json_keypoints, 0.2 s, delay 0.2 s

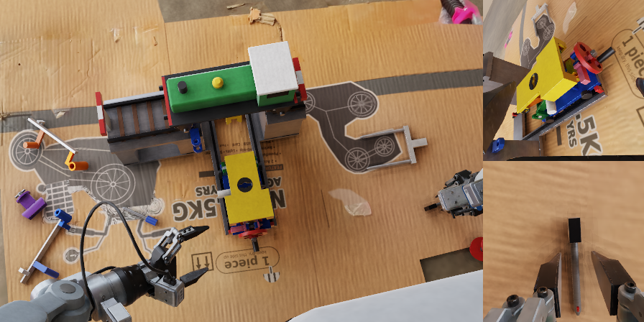R 251 -414 6, 6 21 -98, 99 13 9, 29. L 251 98 127, 23 -87 -44, -66 19 -73, 101. Camera 110 65 1206, 26 -6 -96, -22 -98 0
{"right": {"points": [243.6, -438.9, 122.8, 226.7, -416.6, 3.6, 274.6, -410.5, 7.9]}, "left": {"points": [222.6, 202.2, 180.2, 211.0, 109.8, 83.2, 290.6, 86.5, 171.7]}}

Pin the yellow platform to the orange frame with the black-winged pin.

{"right": {"points": [244.3, -439.2, 122.8, 241.6, -414.3, 5.0, 261.4, -411.8, 6.8]}, "left": {"points": [222.3, 202.2, 180.0, 210.8, 109.7, 83.1, 290.3, 86.5, 171.8]}}
